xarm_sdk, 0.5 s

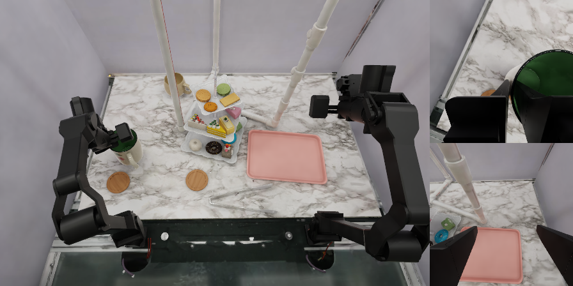R 328 -321 307, 70 -3 -71, -4 -100 1, 84. L 288 409 137, 31 11 -94, 42 -91 3, 4. Camera -106 44 850, 49 -1 -87, -1 -100 0
right.set_servo_cartesian([328.3, -320.7, 306.9, 179.4, -44.7, -1.8])
right.set_gripper_position(833)
left.set_servo_cartesian([288.4, 409.3, 136.9, 178.4, -19.1, 25.4])
left.set_gripper_position(42)

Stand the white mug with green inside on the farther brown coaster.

right.set_servo_cartesian([328.4, -320.8, 306.9, 179.3, -44.6, -1.8])
right.set_gripper_position(850)
left.set_servo_cartesian([179.4, 444.0, 139.8, 178.1, -19.4, 43.9])
left.set_gripper_position(0)
